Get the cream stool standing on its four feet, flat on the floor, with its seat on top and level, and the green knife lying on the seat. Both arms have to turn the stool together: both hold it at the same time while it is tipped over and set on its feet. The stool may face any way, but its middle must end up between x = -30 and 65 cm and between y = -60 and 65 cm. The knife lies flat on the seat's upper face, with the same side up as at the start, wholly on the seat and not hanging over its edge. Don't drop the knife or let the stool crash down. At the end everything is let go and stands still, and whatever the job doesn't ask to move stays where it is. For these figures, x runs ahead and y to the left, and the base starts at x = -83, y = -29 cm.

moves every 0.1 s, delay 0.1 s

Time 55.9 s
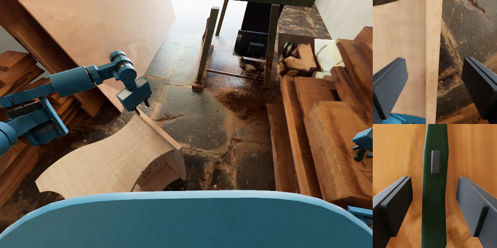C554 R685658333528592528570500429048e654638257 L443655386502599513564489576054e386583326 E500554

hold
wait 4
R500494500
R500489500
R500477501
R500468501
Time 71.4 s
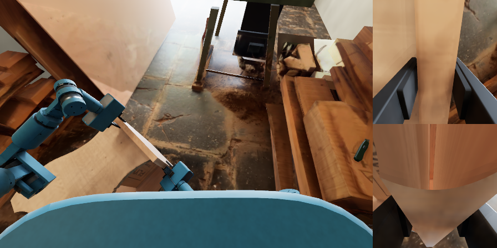C554 R471700332445543572567471569028e585645278 L421656364516595527562469572028e364620297 E500554

R499497501 L499498499500499499490e494497499
R499497501 Le494497499
R500497501
R500497502
R500498502
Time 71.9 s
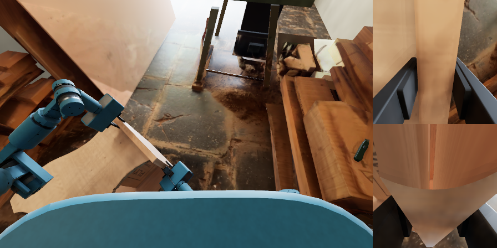C554 R471700331445542572566470569028e585645278 L421655363516595527562469572028e362620296 E500554

R500498502
R500497502
R500498502
R500498502
R500497501
R503498505 L503500505 B497502500
R506498509 L506500508 B493505500
R507497511 L507500509 B490508500
R507497512 L507499510 B487511500
R508498512 L507499510 B486512500
R508497512 L508499509 B485513500
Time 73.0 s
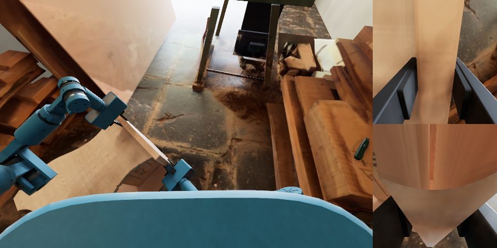C554 R473699333446543572567471568028e586643277 L423654366517595526563469571028e364617299 E500554

R507497511 L508499509 B485513500
R508497511 L507500510 B485513499
R508497511502499498490 L507500510 B485513499
R507498511 L507499510 B485513499
R507497512 L507499510 B485512500
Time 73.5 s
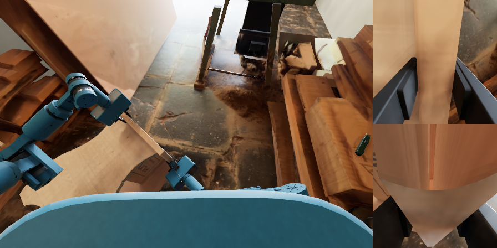C554 R475701334446543573568471568028e588644275 L426657367517595526563469571028e366618299 E500554

R508497512 L507500509 B485512500
R508497511 L507499509 B485512499
R507497511 L507499510 B485513499
R507498511 L507500510 B485513499
R507497511 L507500509 B485513500
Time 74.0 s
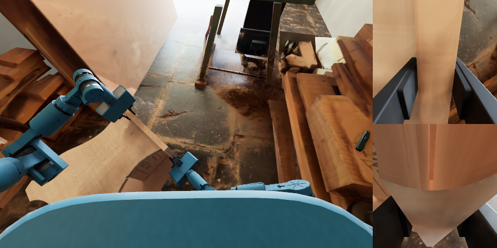C555 R482700340446543573568471567028e594642279 L432656373517595526564469571028e373616304 E500554

R507497511 L508499509 B485513500
R508497512 L507499509 B485513499
R508497512 L507499509 B485513500
R508497511 L508499510500498499490 B485513500
R507497511 L507500510 B485513500
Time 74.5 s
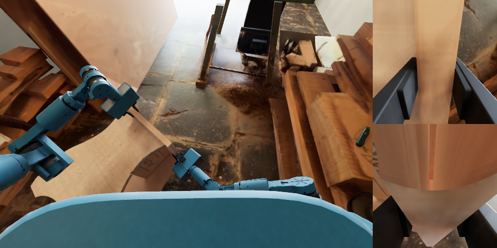C554 R485699347446543573568471567028e596640284 L435654380517595526564469571028e376613310 E500554

R507497512 L507500509 B485513499
R507497512 L508499509 B485513499
R507497511 L507499510 B485513500
R508497511 L507499510 B485513500
R507497511 L508499509 B485513500
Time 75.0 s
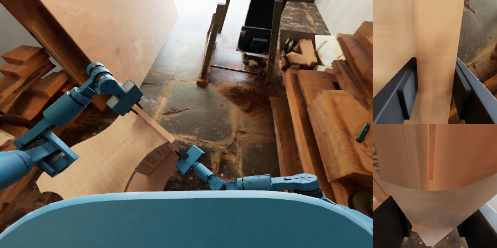C554 R487698353447543573568471567028e597637287 L438653386517595526564469571028e379610314 E500554

R507497511 L508500509 B485513500
R508497511 L507500509 B486512500
R507497511 L507499509 B486513500
R507497512 L508499509 B485512499
R508497512 L507499509 B485513499
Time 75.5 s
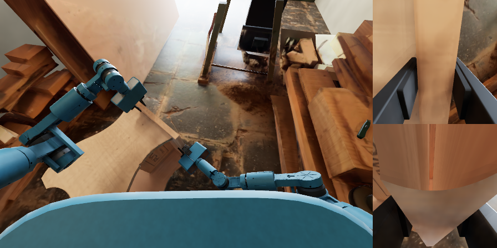C554 R491700355446543573568471567028e600638287 L441655388517595527563469571028e384609313 E500554

R507497511 L507499509 B485513500
R507497511 L507499510 B485513500
R508497511 L507499510 B485513500
R508497511 L508500509 B485513500
R507497512 L508499509 B485513499
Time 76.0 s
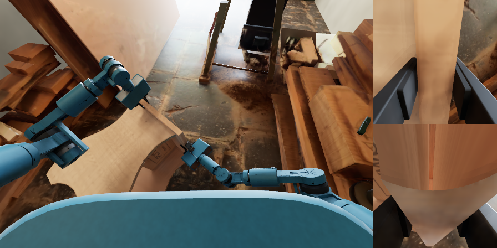C554 R496695360447543573568471567028e603632287 L446651393517595526564469570028e389601316 E500554

R507497512 L508499509 B485513500
R507497511 L507499509 B485513500
R507497511 L507499509 B485513500
R508497512 L507499510 B485513500
R507497511 L508499509 B485513500
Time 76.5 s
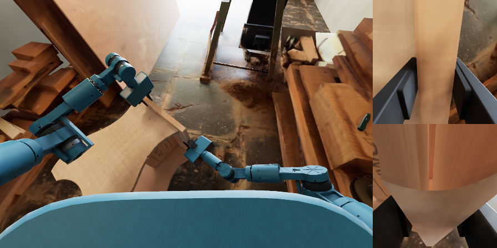C553 R500698369447543573568471567028e606633293 L450653402517595527563469571028e395601323 E500554

R507497511 L508499509 B485513500
R504497507 L504499505 B489510500
R502497504 L501499502 B493507500
R500497502 B496504500
R500497502
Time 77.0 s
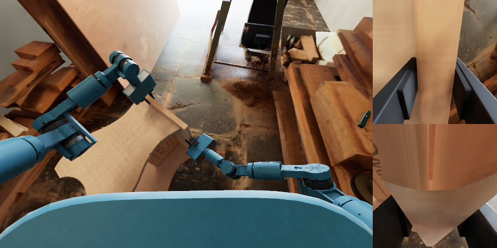C554 R500700367447543573568470567029e605635290 L451656400517595527564469570028e396601320 E500554

R500498502
R500498502
R500497502
R500496501 L500499500
R499497500 L499498499
R499497500 L499498499
R499497500 L499499498
R498496500 L499498498
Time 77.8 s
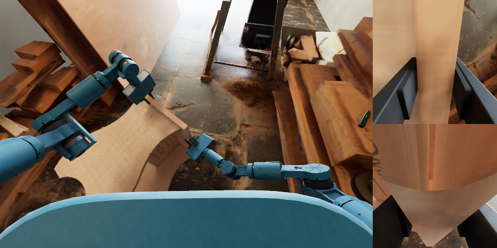C554 R500700367447543573568470567028e605635290 L450655400517595527564469571028e396601320 E500554

R498496500502499499490 L498498498501498499490
R498496499 L498497498
R497495499 L497497497
R497495499501500499490 L496497497
R497495498502500498490 L496497496500499498490
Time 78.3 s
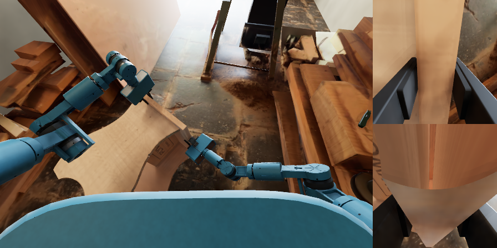C554 R499698366447542574567468567028e605635290 L449654399517594528563468571028e393603319 E500554

R496495498 L496496496
R496495498 L496496496501499499490
R496495497 L496496496
R497495498502499499490 L496497496
R497495498 L496496496500499499490
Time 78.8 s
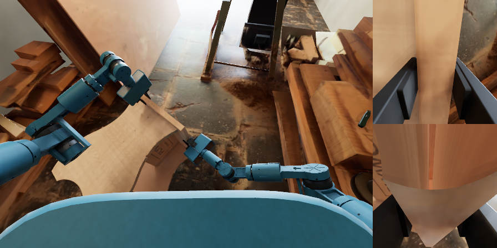C554 R497696365448542574567467566029e604635290 L447652396519594529562466570028e389605318 E500554

R496495497501500498490 L496496496
R496495498 L496497496501499499490
R496494497 L496496496
R496494497502499499490 L496496496501499498490
R496495498 L496497496
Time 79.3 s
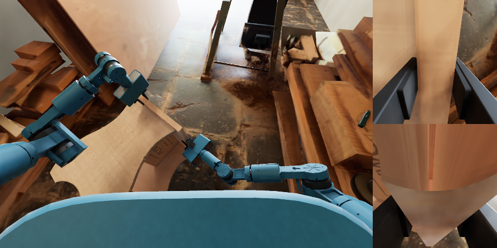C554 R496694363448542575567465566028e604635290 L444650394520593530562464570028e386606316 E500554

R496495498502500499490 L496497496
R497495498 L496497496
R496495497502499498490 L496496496501499499490
R496495497 L496496496
R496495498 L496497496500499498490
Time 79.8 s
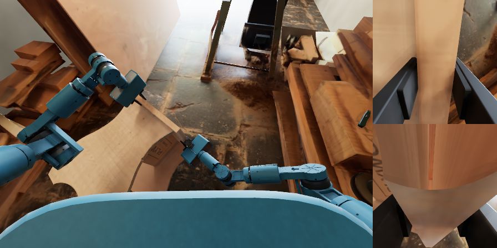C554 R494692361449541575566463565029e603635290 L442648392521593531562463569028e383608315 E500554

R496495498 L496497496
R496495497502500498490 L495497496
R496495497 L495496496501499499490
R496495497 L496496496
R496495497 L496497495
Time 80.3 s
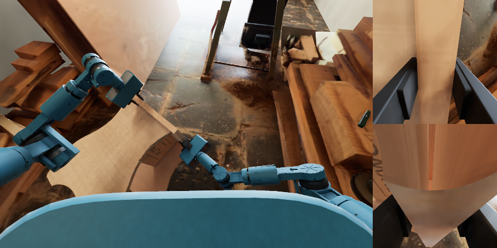C554 R492690360449541576566462565029e601635290 L440647389522592532561461569028e379609313 E500554

R496495497502499498490 L496497495501499499490
R496495497 L496497496
R496495497 L495497496500499498490
R496495497 L496497496
R496495497502500499490 L496497496
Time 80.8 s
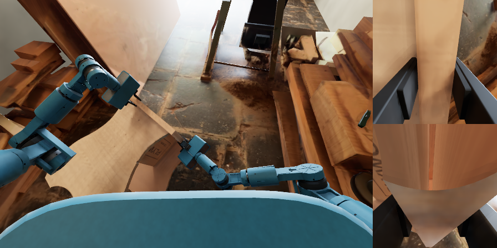C554 R490688358450541576565460564029e600635290 L438645387524591534561459568028e376611311 E500554

R496495497 L496497496501499499490
R496495497502499498490 L495496496
R496495498 L495497495
R496495497 L496497496501499498490
R496495497 L496497496
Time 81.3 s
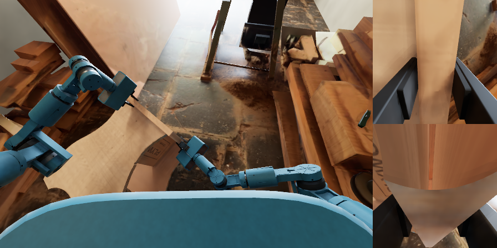C554 R489686356450540577565458564029e599635290 L435643385525590535560458568028e373611310 E500554

R496495497502500499490 L495497495
R495495497 L495497496
R495496497501500498490 L496497496501499499490
R496495497 L496497496
R495495497502499499490 L496497495
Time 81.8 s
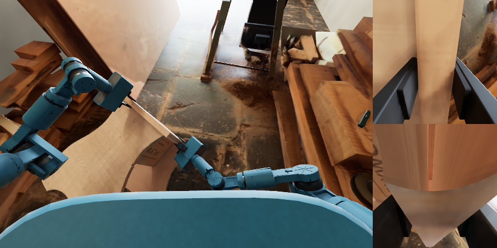C554 R487685354451540578565457563029e597636289 L433642382526590536559456567028e370613308 E500554

R496496497502499498490 L496497495500499498490
R496495497 L495497496
R496495497 L496497496
R496495497502499499490 L496497496501499499490
R496496497 L495497496
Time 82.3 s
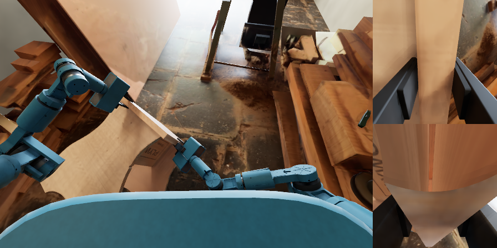C554 R485683352451539578564455563029e595636289 L430640380527589537559454567028e367613306 E500554

R496496497502500499490 L496497495
R496495496 L496497496500499498490
R496496496501499498490 L496498496
R497497498 L497499498
R497496499 L498498498501499499490e492498498
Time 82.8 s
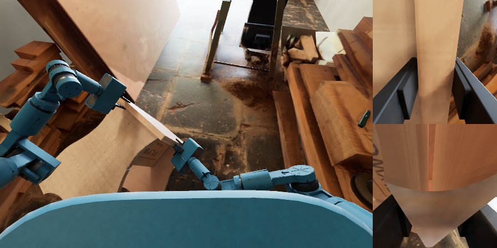C554 R483681351452539578563454562029e594636289 L428639378528588538559453566028e364614304 E500554

R497497498 L497498497e491498497
R497497498502500499490 L496499497
R497497499 L498498497
R497497499 L498498498
R498497498 L498499498
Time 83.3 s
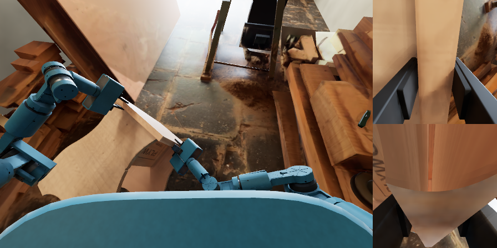C554 R482680350452539579563452561029e593636289 L427639376528588539558452566028e361614303 E500554

R498497498 L498499498500499499490
R498497499501499499490 L498498498
R498498500 L498499499
R498498499 L499499499500499499490
R499497499 L499499499
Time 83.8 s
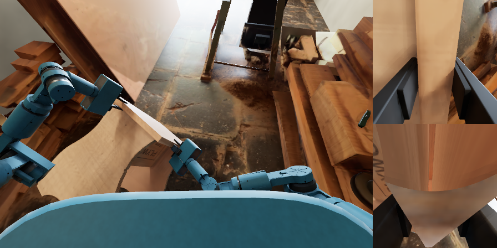C554 R481680349452539579562452562029e592636288 L426638375529587539558452566028e360614302 E500554

R499497500502500499490 L498499499
R498498500 L498499499
R498498499 L499499499500499499490
R498498499 L499499498
R499498499 L498499498
